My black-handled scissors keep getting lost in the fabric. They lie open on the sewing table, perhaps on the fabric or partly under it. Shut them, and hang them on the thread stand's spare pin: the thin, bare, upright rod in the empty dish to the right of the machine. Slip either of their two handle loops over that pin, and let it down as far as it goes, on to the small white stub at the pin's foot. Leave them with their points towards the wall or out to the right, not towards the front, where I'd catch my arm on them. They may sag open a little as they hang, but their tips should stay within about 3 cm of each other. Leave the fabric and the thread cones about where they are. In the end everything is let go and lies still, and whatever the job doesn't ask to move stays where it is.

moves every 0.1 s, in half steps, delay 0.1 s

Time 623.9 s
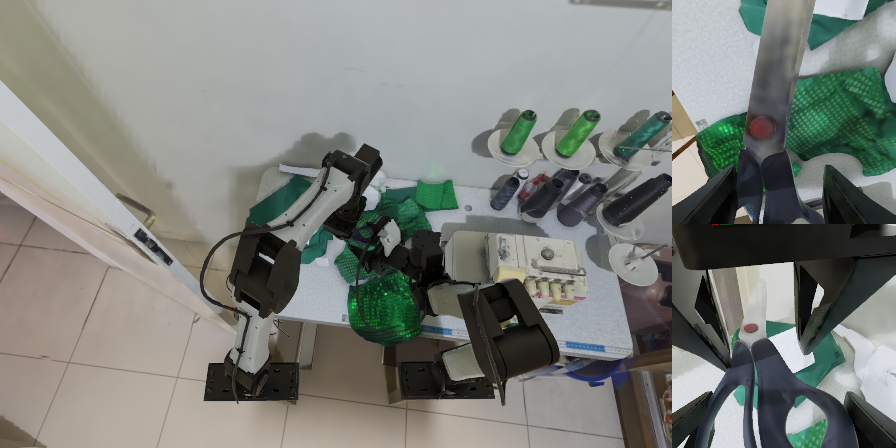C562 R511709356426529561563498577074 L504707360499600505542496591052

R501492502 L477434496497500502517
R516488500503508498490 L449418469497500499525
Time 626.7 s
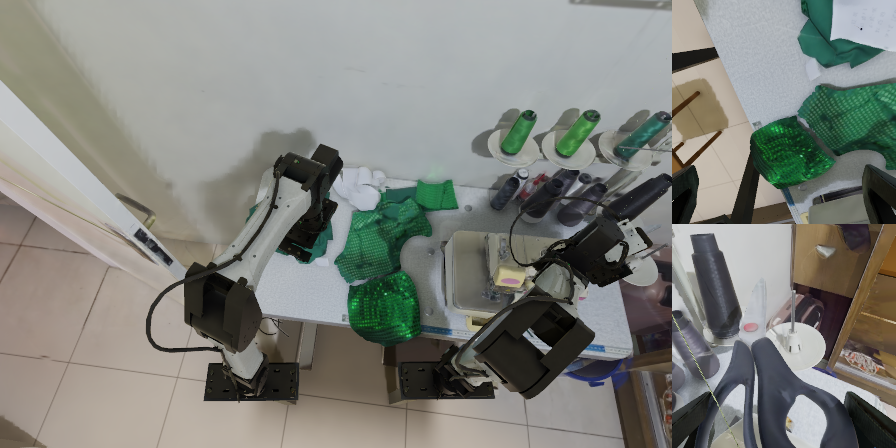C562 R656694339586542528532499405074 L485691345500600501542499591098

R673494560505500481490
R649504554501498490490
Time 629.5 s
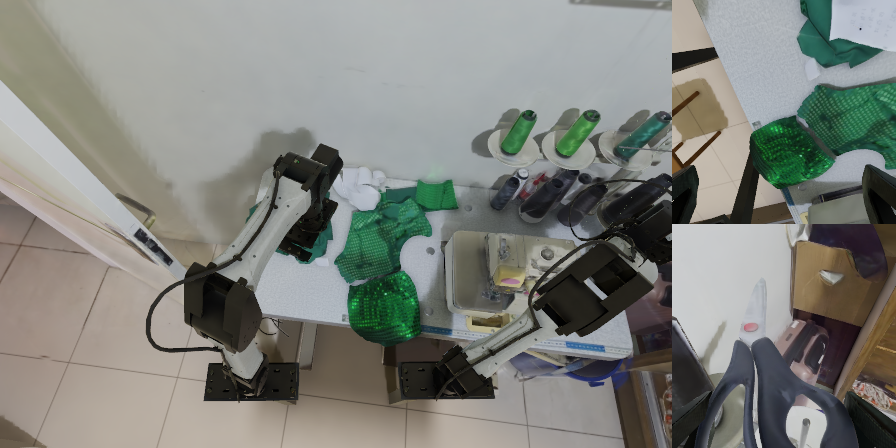C562 R694698351588538528531499405074 L485691345500600502542499591098

R514542501498498505490
R509548504498496508490
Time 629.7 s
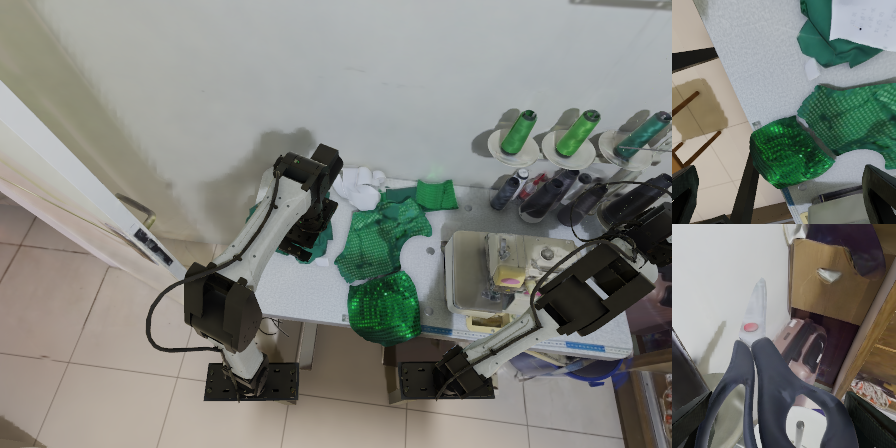C562 R695700351588538527530498405074 L485691345500600502542499591098

R505550509498496508490
R501550511496496509490
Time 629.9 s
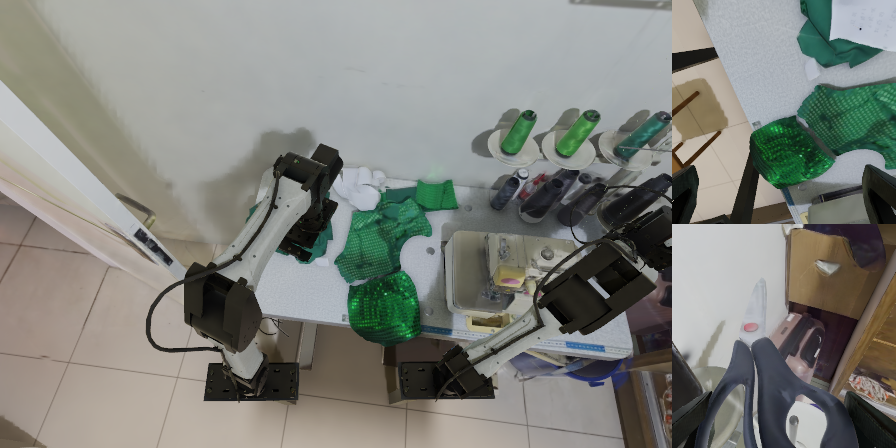C562 R696704350588541526529498404074 L485691345500600502542499591098

R499568510487496514490
R498586508481496520490
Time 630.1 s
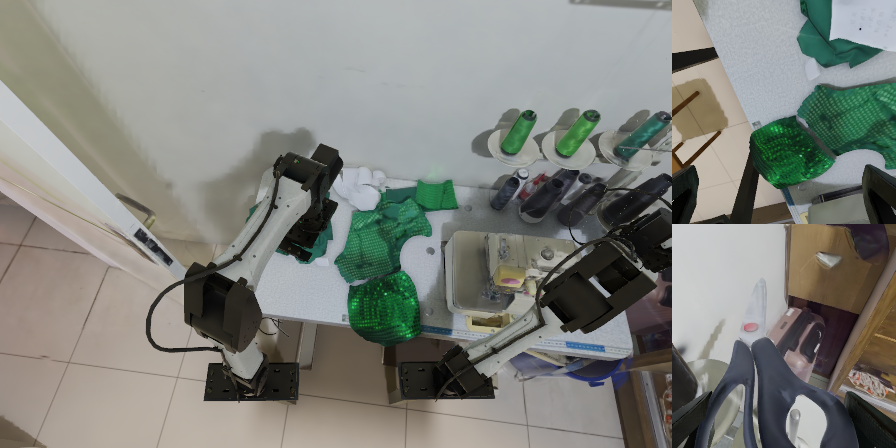C562 R696707350587543525529497404074 L485691345500600502542499591098

R495598507474498523490
R492604502471498525490
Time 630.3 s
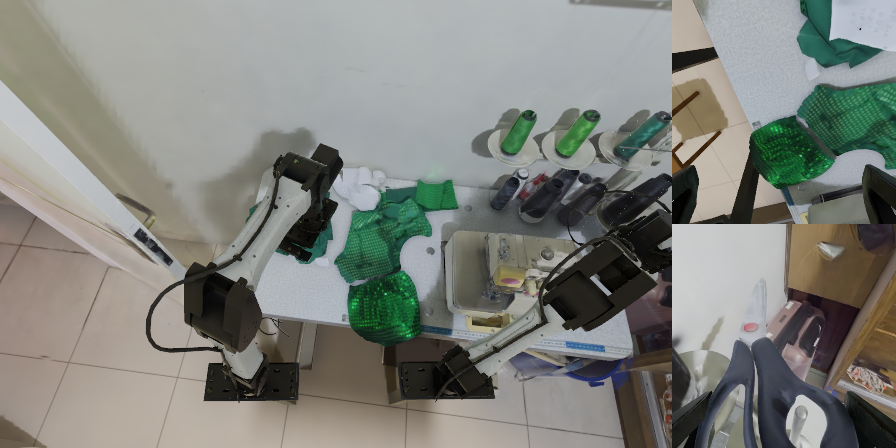C562 R697712350585546524530495405074 L485691345500600502542499591098

R489590497475500521490
R487572498484500516490
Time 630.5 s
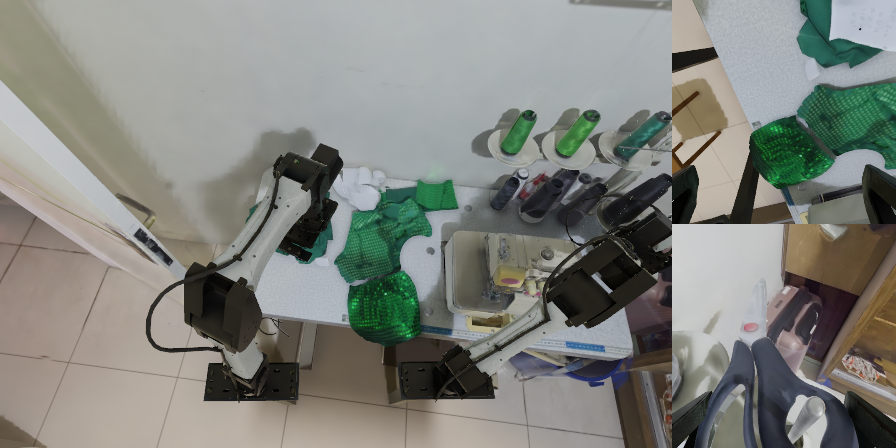C562 R697719350583552521530490405074 L485691345500600502542499591098

R488550500490500510490
R491536505493498508490
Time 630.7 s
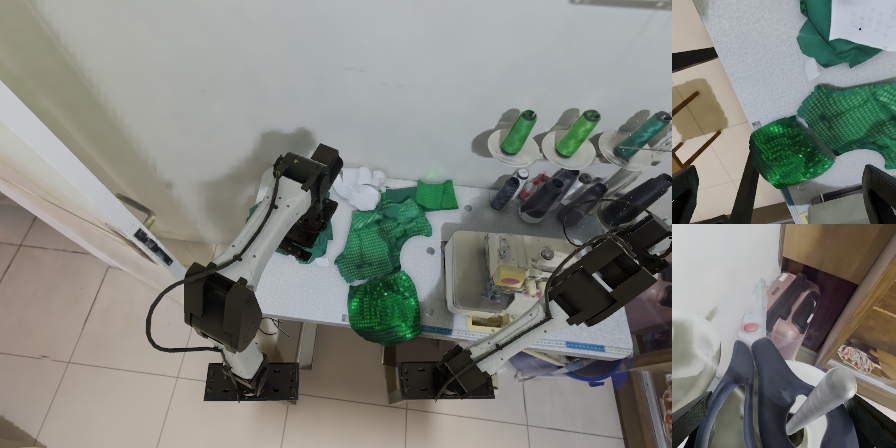C562 R696723349581555519530488405074 L485691345500600502542499591098

R491526505495498507490
R491522505494498506490
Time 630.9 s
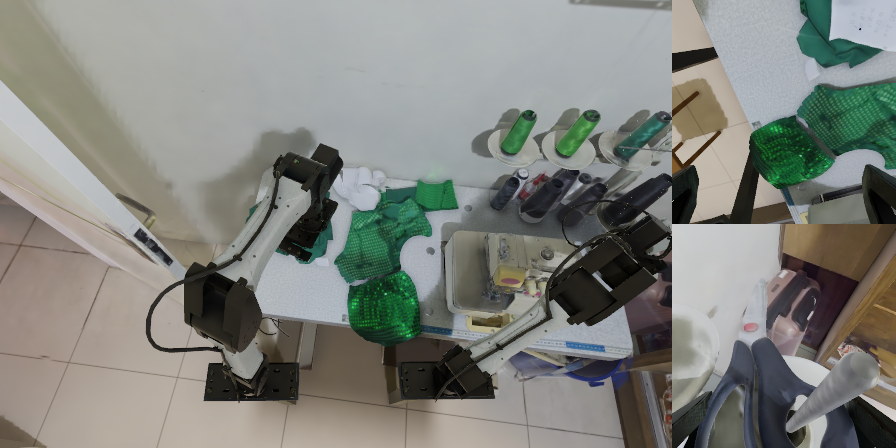C562 R696725349581556518530488405074 L485691345500600502542499591098

R491520505496498505490
R491520505496498505490
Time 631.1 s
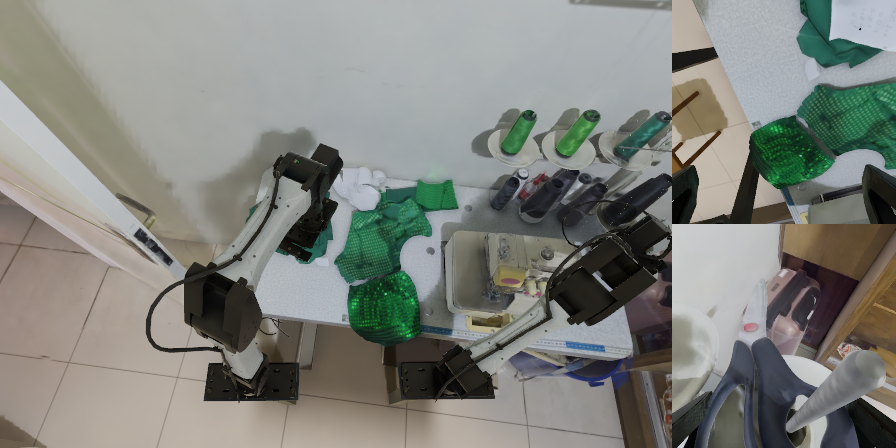C562 R696725349581556518530488405074 L485691345500600502542499591098

R491520505496498505490
R491520505496498505490
R491518505496498505490
R492518502497500506490
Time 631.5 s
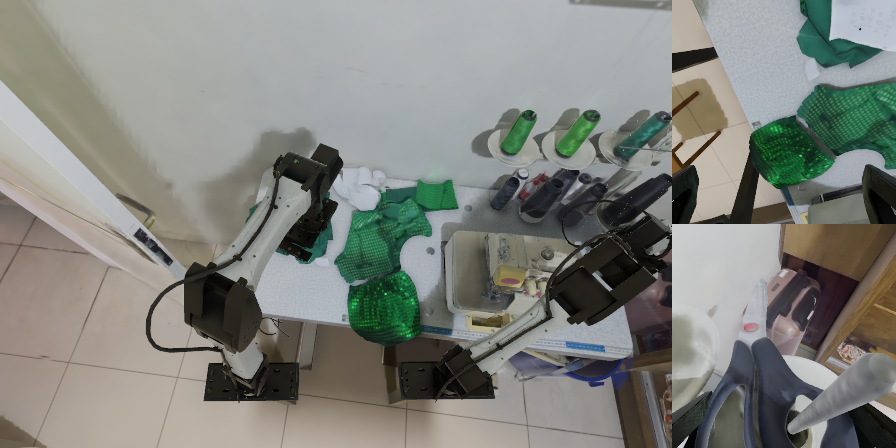C562 R696725349581556518530487406074 L485691345500600502542499591098

R493516499497500506490
R495514496
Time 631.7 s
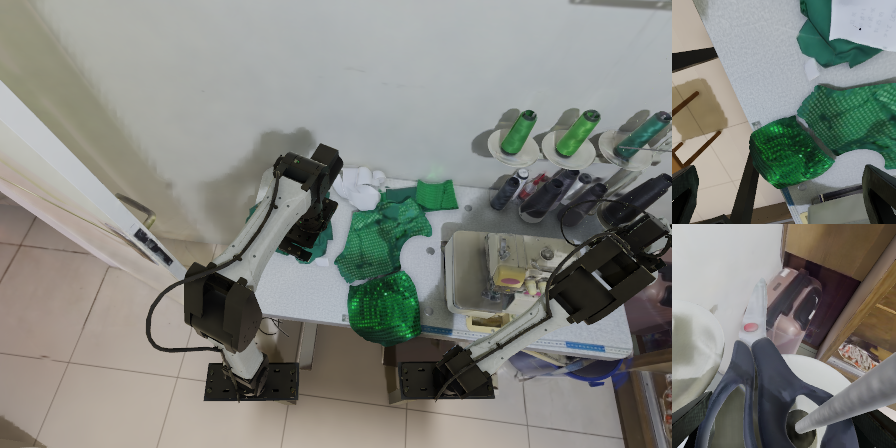C562 R696726350580557519531487406074 L485691345500600502542499591098

R496510493
R501502493
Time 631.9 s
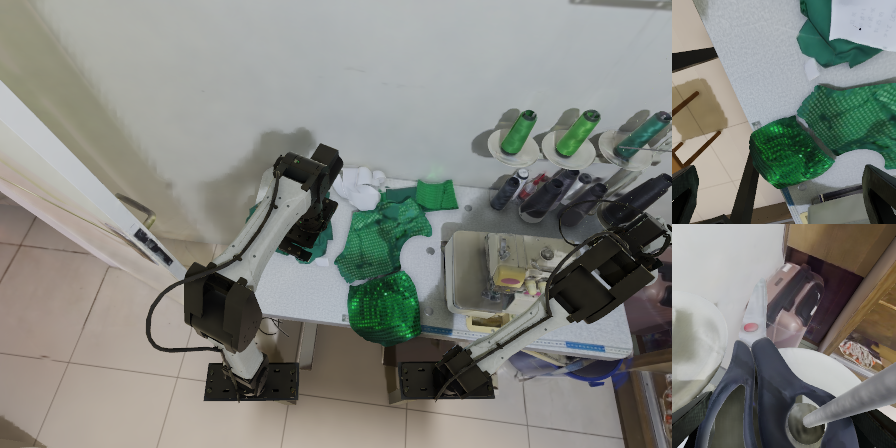C562 R695727350579558519532487406074 L485691345500600502542499591098

R501502493
R502502495500502500521
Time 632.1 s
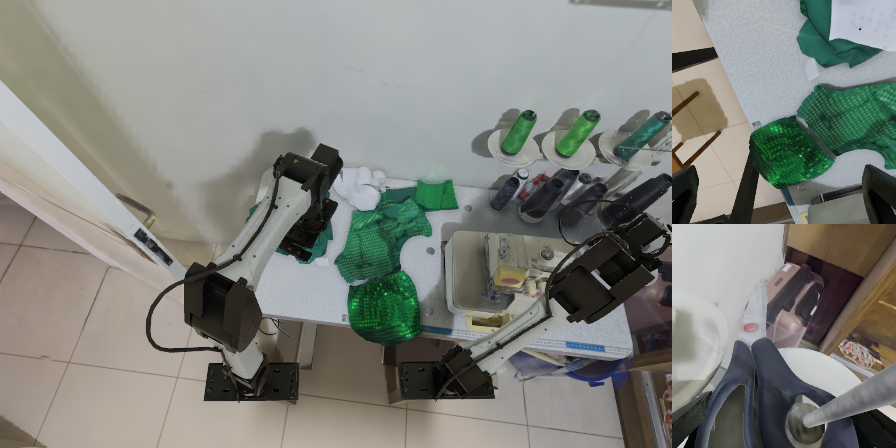C562 R695727350579558519532487406074 L485691345500600502542499591098

R500502496500500500521
R499500498500500500516
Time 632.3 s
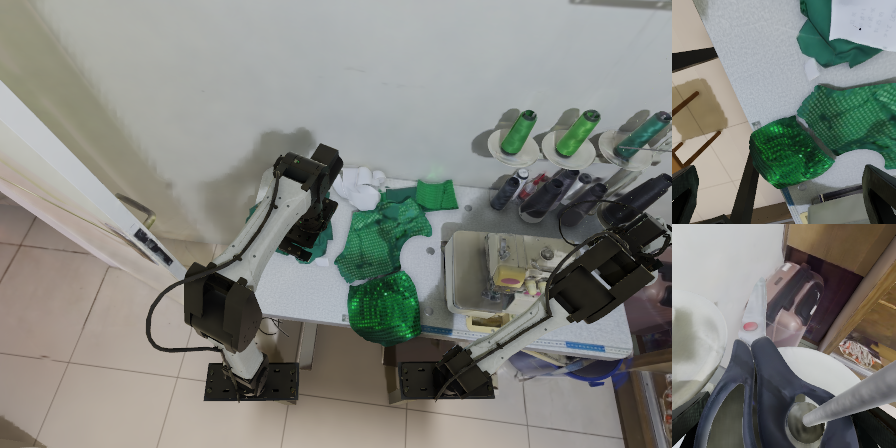C562 R695727350579558518532486406085 L485691345500600502542499591098

hold
R501496502
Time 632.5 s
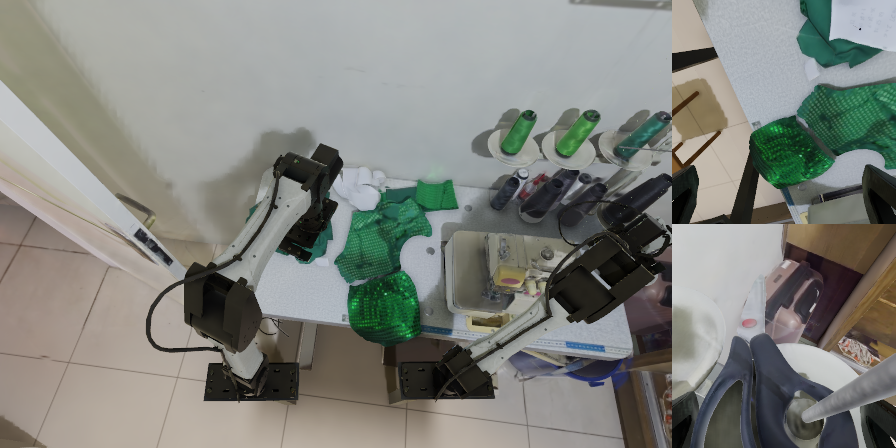C562 R695728350579559518532486406093 L485691345500600502542499591098

R501496502
R493492499
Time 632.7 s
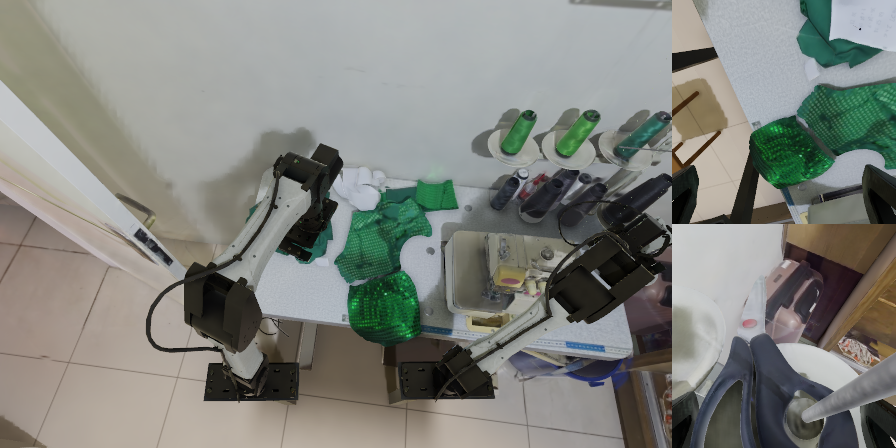C562 R695728350579559518532486406093 L485691345500600502542499591098

R486486499
R468470492
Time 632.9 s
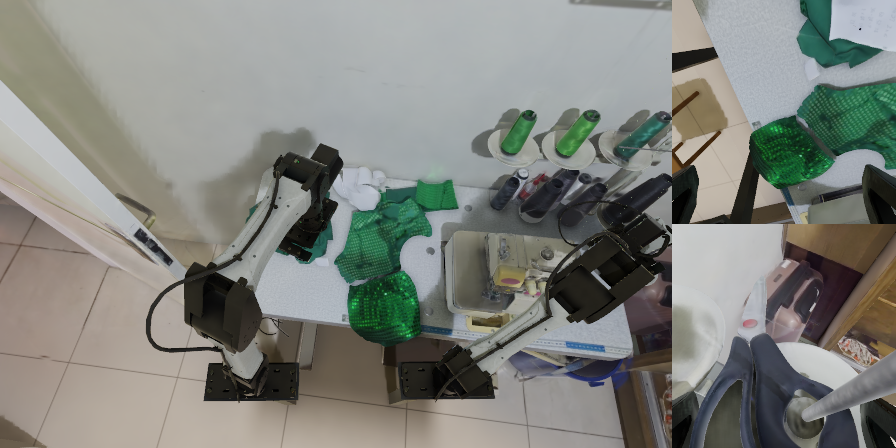C562 R694728349578560517532486406093 L485691345500600502542499591098

R457446489
R449404490507502492500
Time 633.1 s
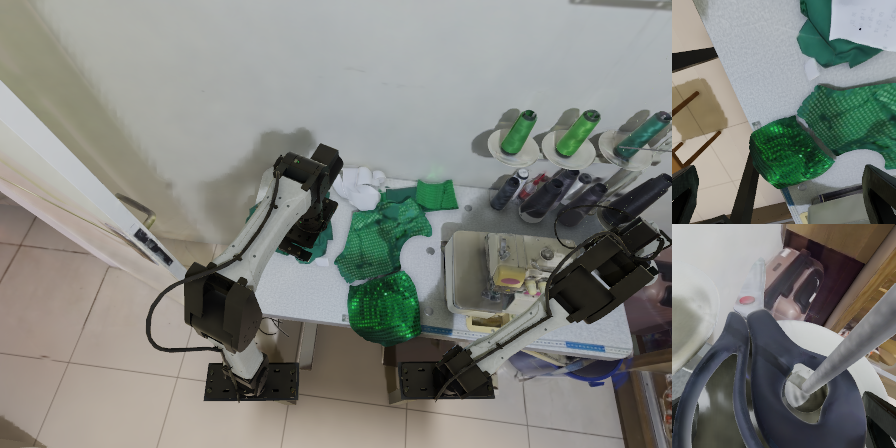C562 R691732347577562516532485407093 L485691345500600502542499591098

R445372496508500489500
R448364501509500491500
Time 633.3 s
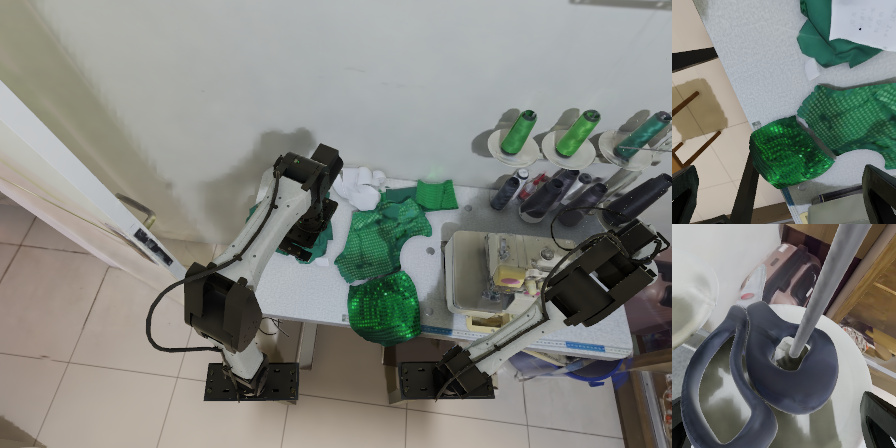C562 R687727346577562516532484407093 L485691345500600502542499591098

R453374498507500492500
R463410495505502497500
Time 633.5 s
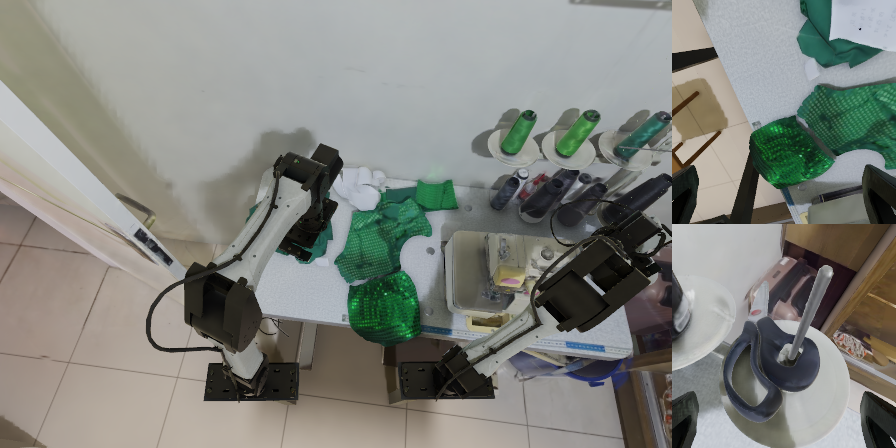C562 R684717346579559518532485407093 L485691345500600502542499591098

R468444492
R476472495
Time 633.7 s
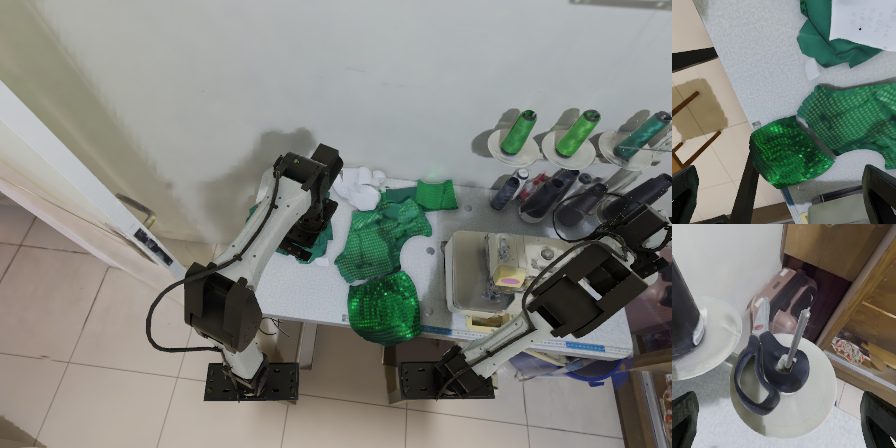C562 R682710346580558518532485406093 L485691345500600502542499591098

R482482496
R486478499
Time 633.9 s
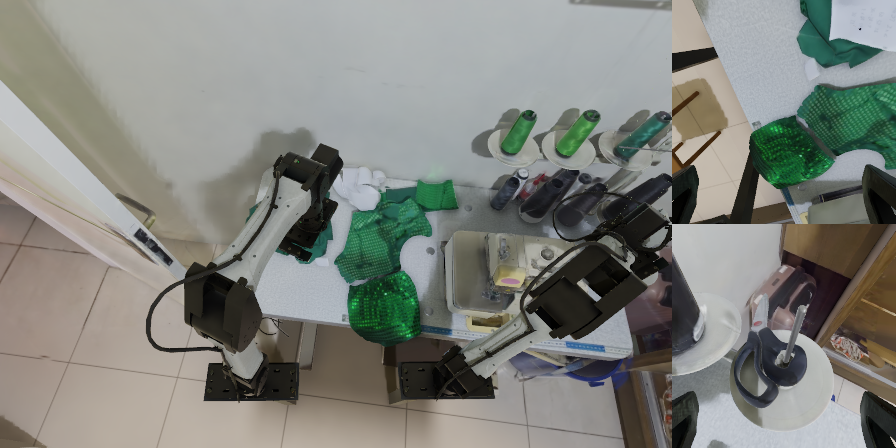C562 R681710345579559517532485406093 L485691345500600502542499591098

R488474502
R489470501504500495500
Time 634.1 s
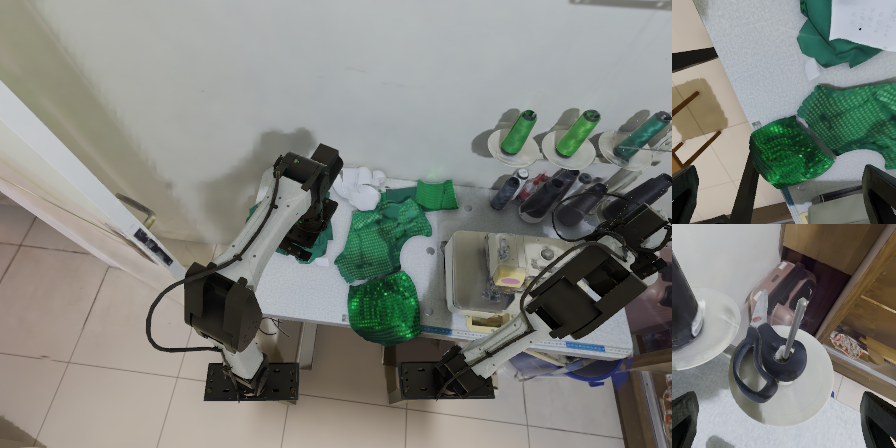C562 R681711345578560517532485406093 L485691345500600502542499591098

R490470503504500495500
R493470504504500495500
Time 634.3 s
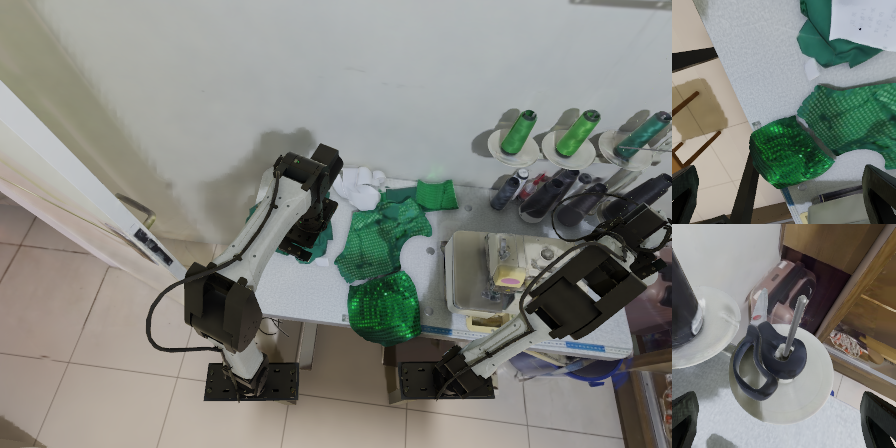C562 R680711345578560517532485406093 L485691345500600502542499591098

R497476504504502495500
R498488501
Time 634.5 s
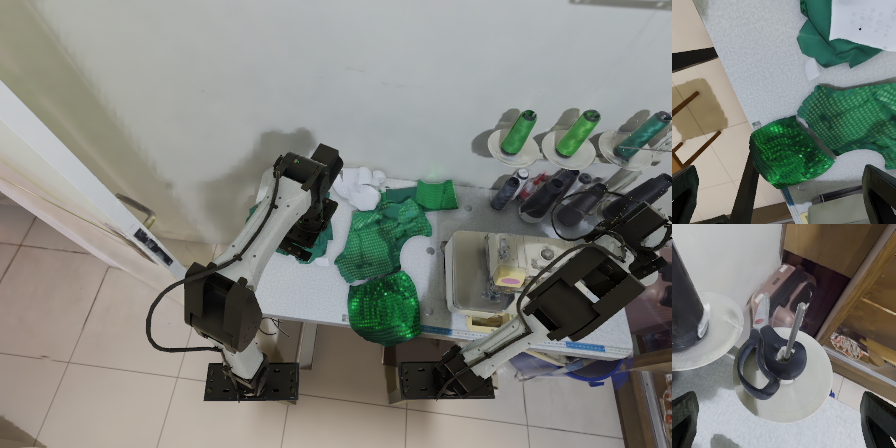C562 R679708345579559517532485406093 L485691345500600502542499591098

hold
hold
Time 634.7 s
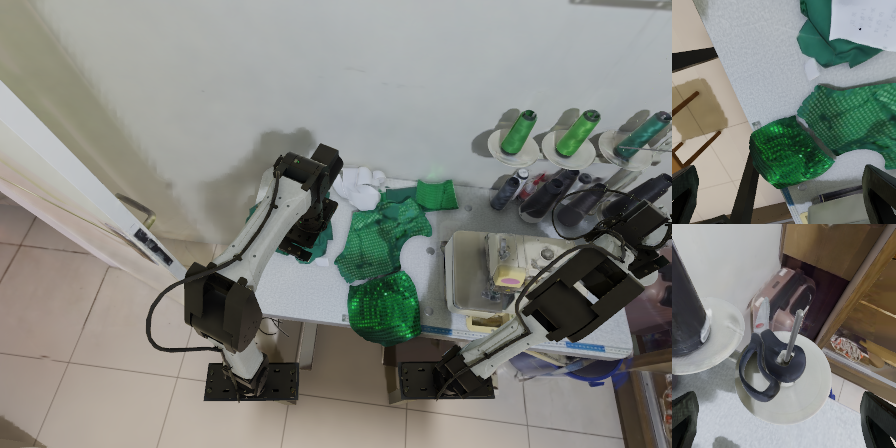C562 R679707345580558517531486406093 L485691345500600502542499591098

hold
hold
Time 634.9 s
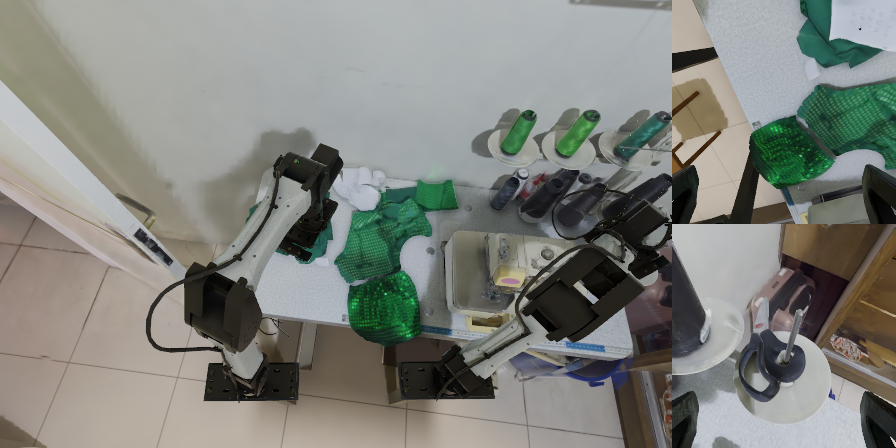C562 R679707345580558517531486406093 L485691345500600502542499591098

hold
hold
